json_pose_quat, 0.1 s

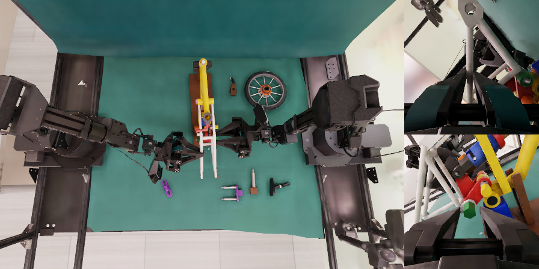R -4 -42 93, -7 100 2, 89 7 -46, 28. L -65 19 149, -12 -98 -18, 70 4 -71, 7. Camera -150 25 793, 22 -2 -97, 0 -100 2
{"right": {"position": [-0.004, -0.042, 0.093], "rotation": [0.622, -0.584, -0.387, -0.350], "gripper": 0.028}, "left": {"position": [-0.065, 0.019, 0.149], "rotation": [0.201, 0.330, 0.694, -0.608], "gripper": 0.007}}

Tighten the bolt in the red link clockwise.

{"right": {"position": [-0.004, -0.043, 0.094], "rotation": [0.509, -0.465, -0.526, -0.498], "gripper": 0.027}, "left": {"gripper": 0.000}}
